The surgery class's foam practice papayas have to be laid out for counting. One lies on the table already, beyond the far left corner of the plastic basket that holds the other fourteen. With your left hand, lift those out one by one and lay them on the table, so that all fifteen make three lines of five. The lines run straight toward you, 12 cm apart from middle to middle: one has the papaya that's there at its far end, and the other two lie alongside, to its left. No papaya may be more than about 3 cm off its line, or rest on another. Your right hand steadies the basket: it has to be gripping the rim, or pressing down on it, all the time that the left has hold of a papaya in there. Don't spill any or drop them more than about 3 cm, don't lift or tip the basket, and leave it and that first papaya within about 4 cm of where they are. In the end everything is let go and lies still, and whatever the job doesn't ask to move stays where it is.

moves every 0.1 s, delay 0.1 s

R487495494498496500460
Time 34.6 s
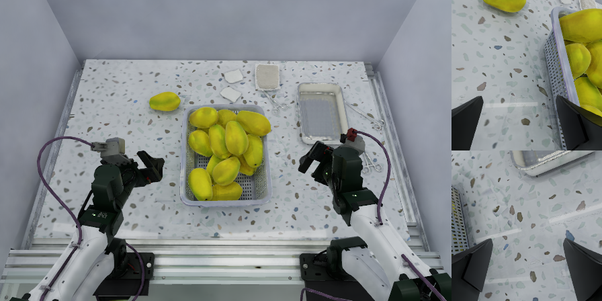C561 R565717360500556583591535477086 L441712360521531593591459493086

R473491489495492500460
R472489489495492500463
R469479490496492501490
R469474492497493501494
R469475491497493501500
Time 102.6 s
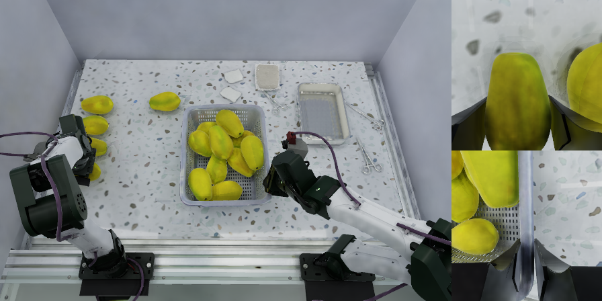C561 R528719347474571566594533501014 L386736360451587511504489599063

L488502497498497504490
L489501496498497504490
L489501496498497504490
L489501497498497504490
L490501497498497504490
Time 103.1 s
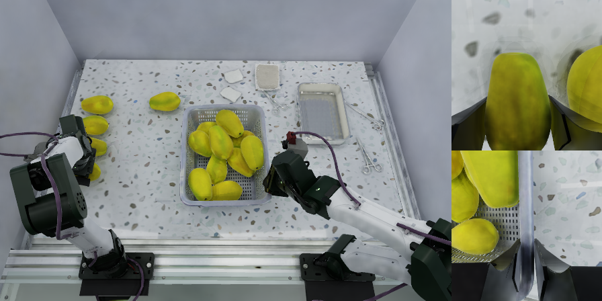C561 R528719347474571566594533501014 L385737360450586511503490599063

L493501498499498503490
L495499500
L498498501
L499498501
hold
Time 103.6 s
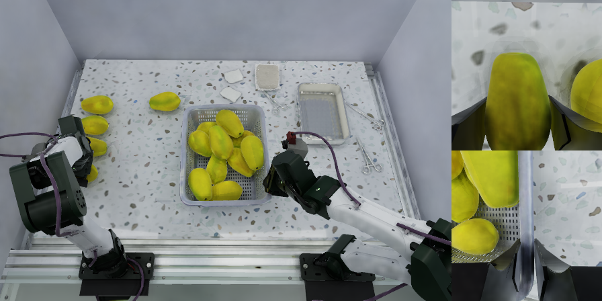C561 R528719347474571566594533501014 L383737359447585508501491600063

hold
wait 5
L501499501500500499514
L501499501500500499513
L501499501500500499512
hold
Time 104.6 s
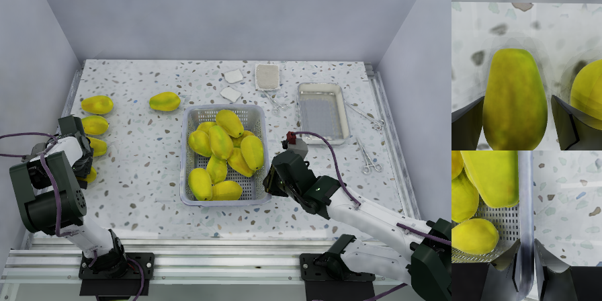C561 R528719347474571566594533501014 L383737359447585508501491600075

hold
hold
hold
hold
hold
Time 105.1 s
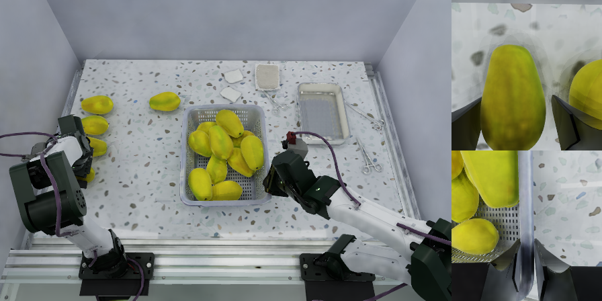C561 R528719347474571566594533501014 L382737360447585509501491600075

L502486497
L503470496
L517456493498506499500
L531447491497511498500
L544457487494515497500
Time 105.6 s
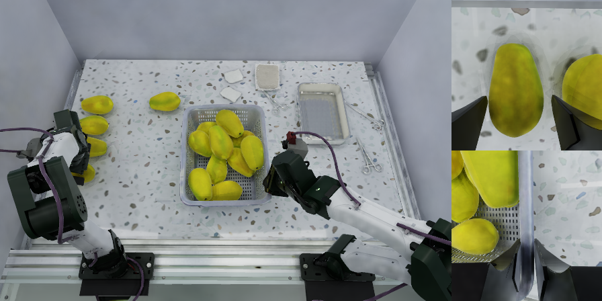C561 R528719347474571566594533501014 L384726359447584510502489599075

L552471484491518496500
L551484481489517496500
L549489480489515496500
L547487483491514497500
L546485486494514498500
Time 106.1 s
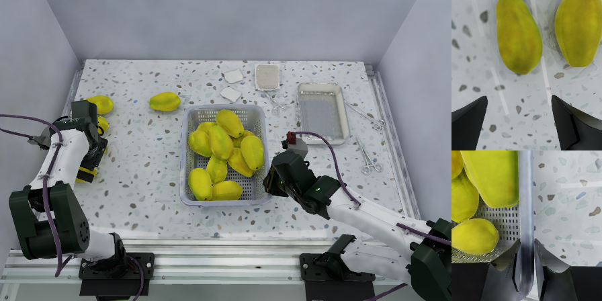C561 R528719347474571566594533501014 L402716356453587514523497597075

L546485487494514498500
L546485486494513498500
L545485486494513498500
L545487485494513498500
L545488484494513499500
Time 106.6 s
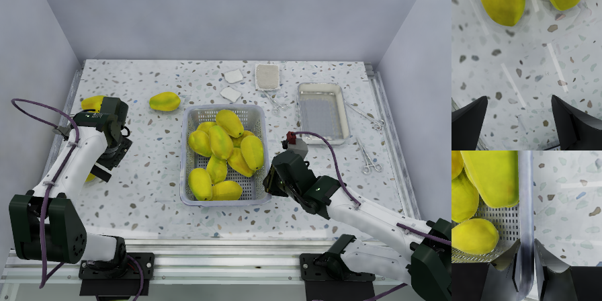C561 R528719347474571566594533501014 L419710354458589519542501591075

L545489484494513499500
L545490485495513499500
L545494485494512499500
L544497485493512500500
L544500486492512501500
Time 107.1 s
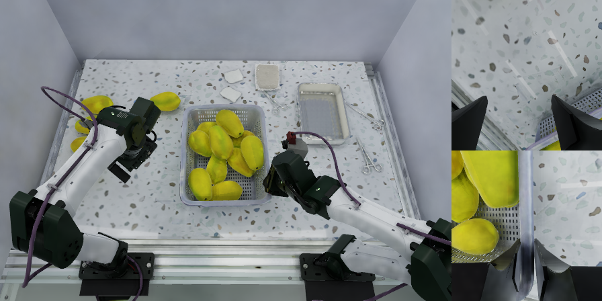C561 R528719347474571566594533501014 L437704350464590524558501581075

L545501486493513501500
L544501486494513501500
L544501486494513501500
L544502486494513502500
L543502487494513502500
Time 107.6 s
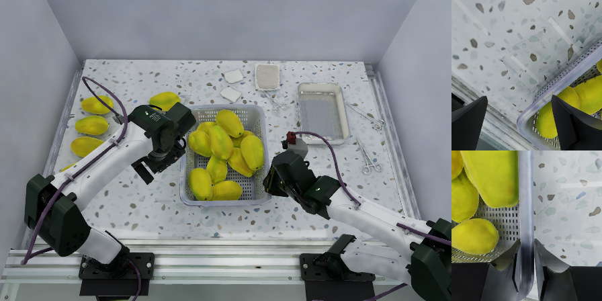C561 R528719347474571566594533501014 L456703348470591528572503569075

L544503486495513503500
L543503486495514503500
L540503486496513503500
L528504488496510503500
L522504489496508503500
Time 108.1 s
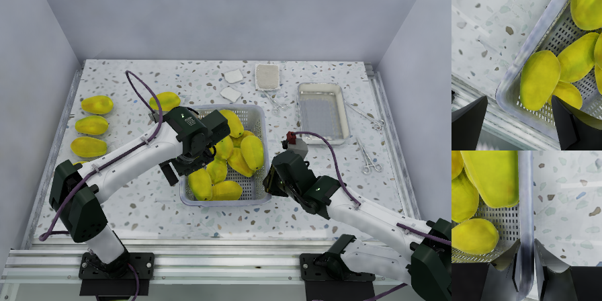C561 R528719347474571566594533501014 L473702345475592531583504556075

L519504490496507504500
L519504491496507504500
L517505491497507504500
L514505490497507504500
L510505491497506503500
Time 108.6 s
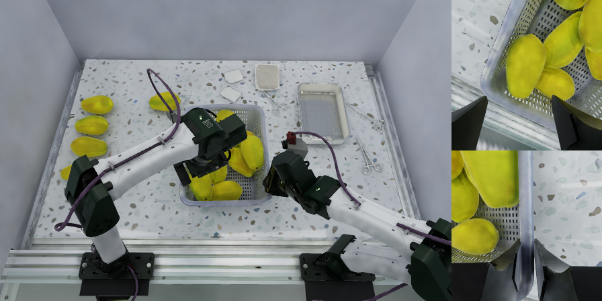C561 R528719347474571566594533501014 L480702343477592532586505550075

L509504492497505503500
L508505492497505504500
L509505492497505504500
L509506492497506504500
L505506493497505504500
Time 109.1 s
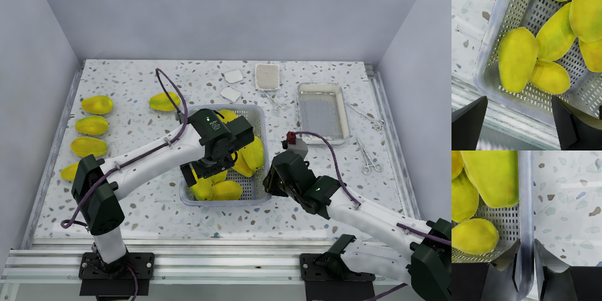C561 R528719347474571566594533501014 L484701343478592532588504548075

L502506493497504504500
L500506493497503504500
L500506493497503504500
L500506493497503504500
L500506494497503504500
L500505494497503503500
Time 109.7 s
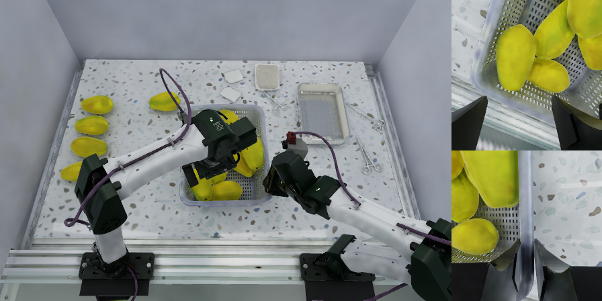C561 R528719347474571566594533501014 L485702342477592532588506546075

L500503496498502502500
L499501498
hold
hold
hold
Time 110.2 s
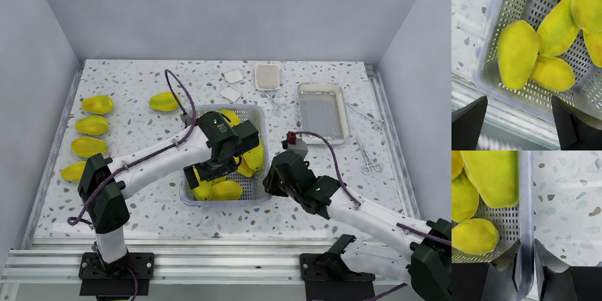C561 R528719347474571566594533501014 L485703341476592530589509545075

L497514502498504500500
L494526504496507501500
L493533505495509501500
L496532507497507499500
L499526511500503496500
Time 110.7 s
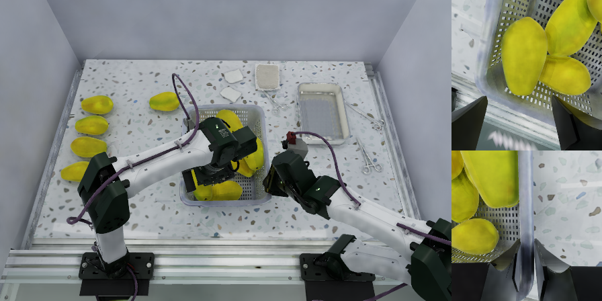C561 R528719347474571566594533501014 L482710340474593526592516536075

L500523510501501496500
L500519509502500496500
L501514509502500496500
L500512508502499496500
L500511508502499497500
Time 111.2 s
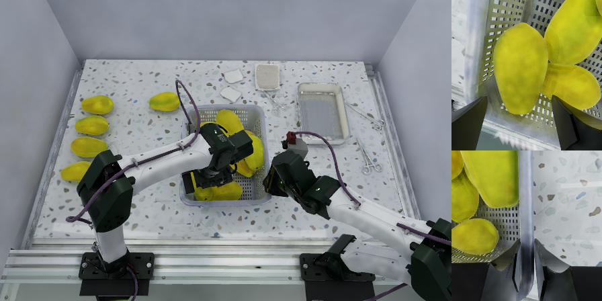C561 R528719347474571566594533501014 L482717341475593526593515533075

L499511507502498497500
L498511507502498497500
L497512507502498498500
L497510507501498498500
L499506506502498498500
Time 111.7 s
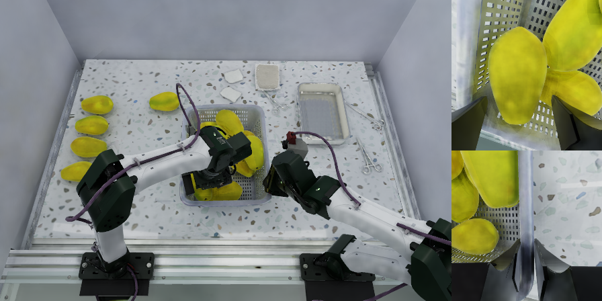C561 R528719347474571566594533501014 L481720341476593526593515533075

L499504506502498498500
L499504505501498498500
L498504504
L498504504
L498503504
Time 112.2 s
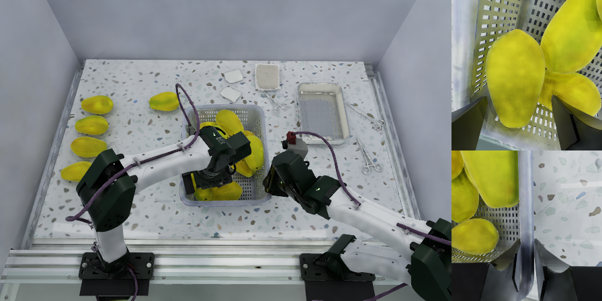C561 R528719347474571566594533501014 L481721342476593527593514534075

L499501503
L500500502
hold
hold
L500497500
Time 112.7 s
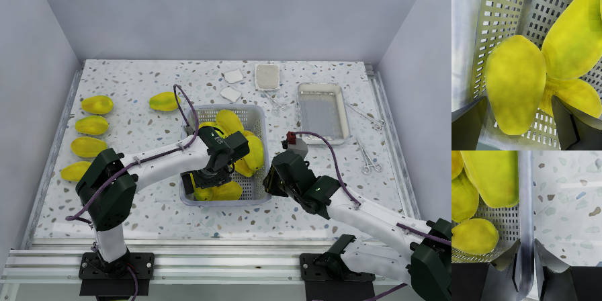C561 R528719347474571566594533501014 L481722343477594527593513535075

L500497500
L500497500
L500498500
L500497500
L500498500
L500498500501500500460
L500498500501500500460
L500498500501500500471
L500499500500500500478
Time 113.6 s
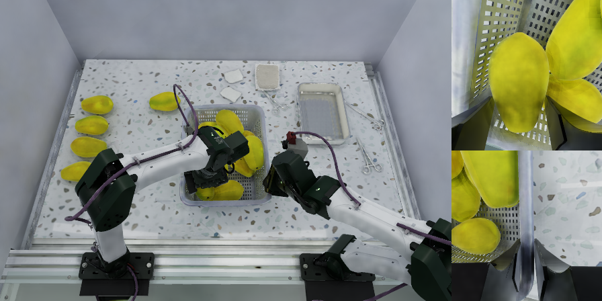C561 R528719347474571566594533501014 L481722343477594527593513535058

L500499500500500500478
L500500500500500500478
L501484499
L502469497
L494451496502493500490
L484440492503486500490
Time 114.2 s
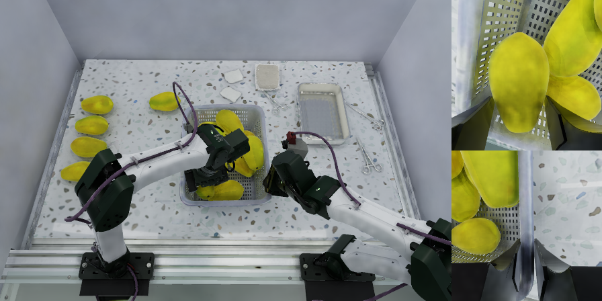C561 R528719347474571566594533501014 L482718344478594528593511535058

L466450488502482501490
L454463487501480503490
L448477490501480504490
L446488492501480505490
L446496491501481505490
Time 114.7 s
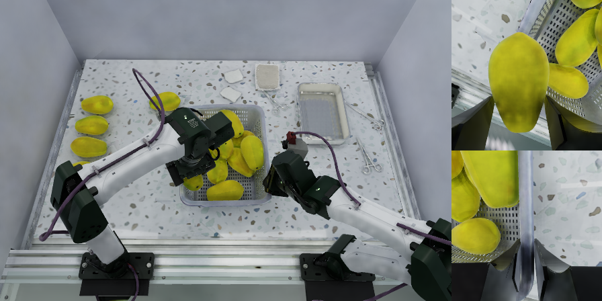C561 R528719347474571566594533501014 L470699341477593527584505554058

L447498493501481505490
L447498495503481505490
L448497496503482505490
L449499496503483505490
L449501496503483505490
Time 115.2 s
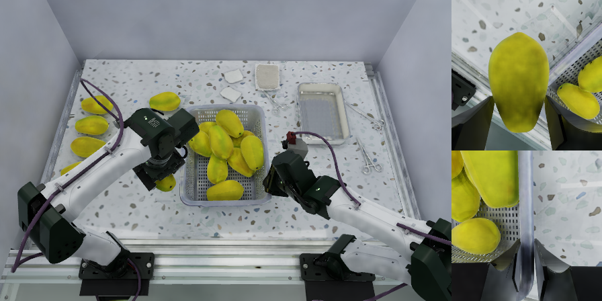C561 R528719347474571566594533501014 L451697339471593524570503572058

L448504496503483506490
L449506496503483506490
L450510496503484506490
L451513497504485506490
L452515498503486506490
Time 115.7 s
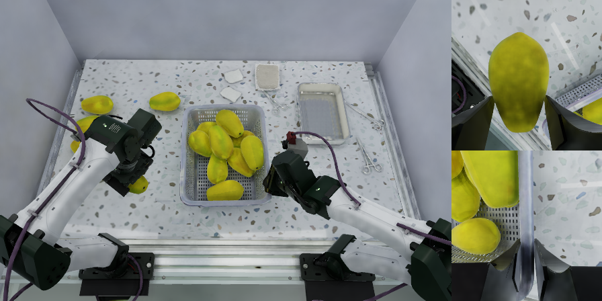C561 R528719347474571566594533501014 L434698336465591520552501585058

L455517502505487505490
L456518504506487505490
L457520505506488505490
L456521506506488505490
L456521507506489505490
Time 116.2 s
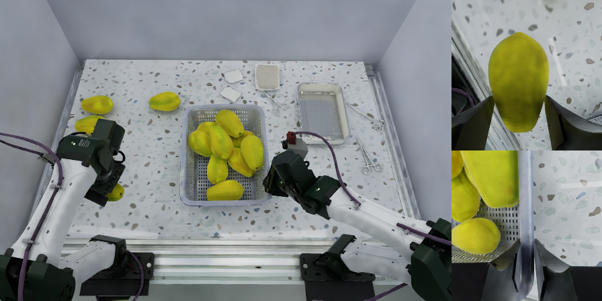C561 R528719347474571566594533501014 L415705333459590516529496595058

L456521508506489505490
L456522509507489505490
L456522510508490505490
L457523510508490505490
L460526513509490504490
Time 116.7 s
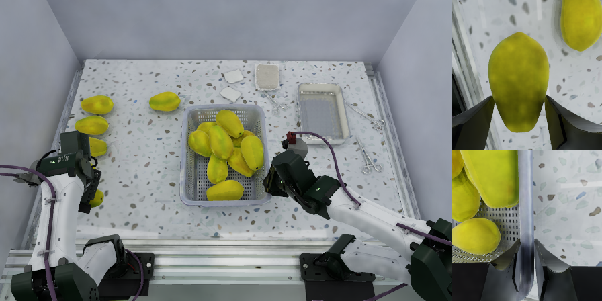C561 R528719347474571566594533501014 L399713330452587512509492599058

L464528516510491504490
L468528517510492503490
L476521517508495503490
L482519519507497502490
L487519519506498502490
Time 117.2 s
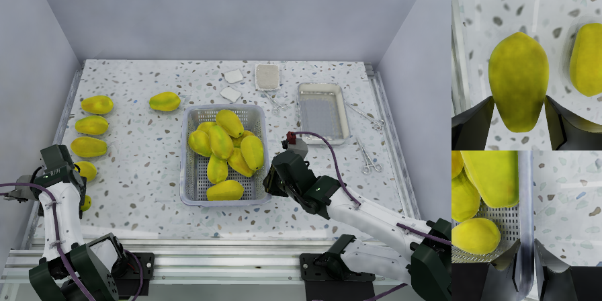C561 R528719347474571566594533501014 L389722331448585511497485599058

L489521516505498502490
L491520513504498501490
L491514512504498501490
L492512512504498501490
L494512511503498501490
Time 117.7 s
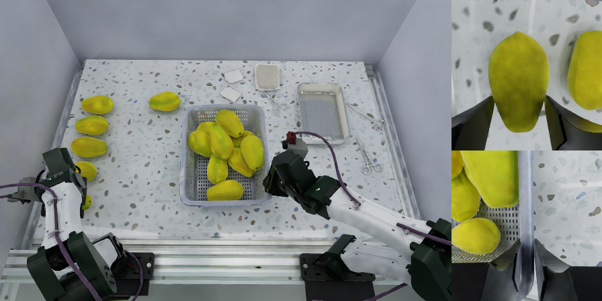C561 R528719347474571566594533501014 L387728334447584513495482598058

L496514510
L496514509
L496513509
L497510508
L497508508
